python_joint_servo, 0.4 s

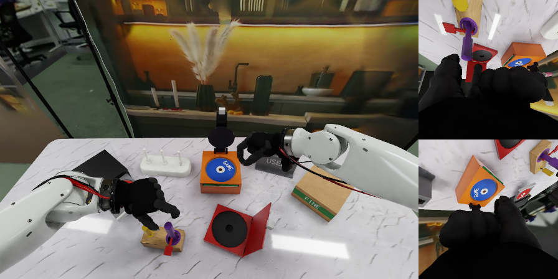R joints -33 -31 16 -92 3 -10 20, 467 -127 204, -38 80 -47, -91 -23 34, 0, tips 15 -142 183, 12 -160 185, 10 -130 121, 20 -128 110, 29 -125 98. L joints 86 -32 -64 -111 54 -47 -1, 303 106 155, -34 -25 -91, 59 -81 0, 39, tips -48 131 184, -45 190 185, -16 137 116, -2 136 108, 9 134 100. Camera 74 -30 702, 71 1 -71, -1 -100 -2
right.servo_j([-0.579, -0.540, 0.286, -1.612, 0.050, -0.180, 0.349])
right.gripper.move(0.000)
right.move_thumb(0.015, -0.142, 0.183)
right.move_index(0.012, -0.160, 0.185)
right.move_middle(0.010, -0.130, 0.121)
right.move_ring(0.020, -0.128, 0.110)
right.move_little(0.029, -0.125, 0.098)
left.servo_j([1.504, -0.564, -1.116, -1.934, 0.941, -0.821, -0.012])
left.gripper.move(0.039)
left.move_thumb(-0.048, 0.131, 0.184)
left.move_index(-0.045, 0.190, 0.185)
left.move_middle(-0.016, 0.137, 0.116)
left.move_ring(-0.002, 0.136, 0.108)
left.move_little(0.009, 0.134, 0.100)

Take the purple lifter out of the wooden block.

right.move_thumb(0.014, -0.142, 0.183)
left.servo_j([1.533, -0.590, -1.098, -1.916, 1.020, -0.809, 0.037])
left.gripper.move(0.042)
left.move_index(-0.044, 0.189, 0.185)
